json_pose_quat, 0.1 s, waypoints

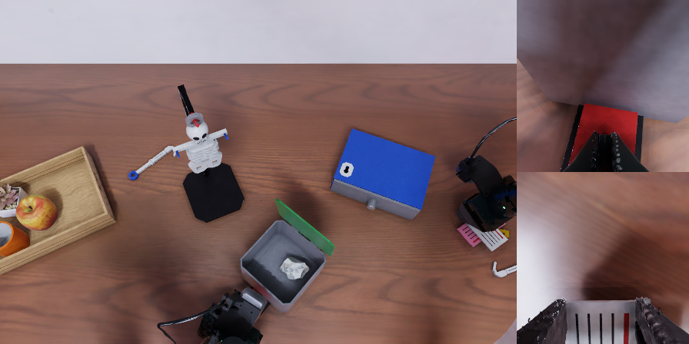R 367 -422 28, 20 15 -97, 52 -85 -2, 43. L 185 21 26, 69 -43 -58, -53 -85 0, 0. Camera 74 -4 803, 44 1 -90, 0 -100 -1
{"right": {"position": [0.367, -0.422, 0.028], "rotation": [0.045, -0.955, -0.269, -0.115], "gripper": 0.043}, "left": {"position": [0.185, 0.021, 0.026], "rotation": [0.127, 0.854, -0.246, 0.440], "gripper": 0.000}}

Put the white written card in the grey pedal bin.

{"right": {"position": [0.379, -0.428, 0.067], "rotation": [0.037, -0.955, -0.268, -0.124], "gripper": 0.032}, "left": {"rotation": [0.123, 0.856, -0.248, 0.436]}}
